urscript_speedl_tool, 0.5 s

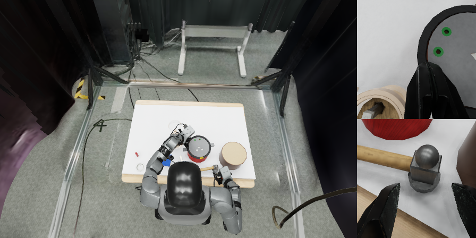R 232 1171 319, -35 58 73, 90 0 43, 55. L 67 1085 493, 57 74 36, 55 -1 -84, 0. Camera 1224, 0 87 50, 100 0 0

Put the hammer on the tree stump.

speedl(in_tool([0.000, 0.000, 0.000, 0.00, 0.00, 0.00]), a=5) # right
rq_move(83) # right
speedl(in_tool([0.000, -0.002, -0.002, 0.00, 0.00, 0.00]), a=5) # left
rq_move(255) # left
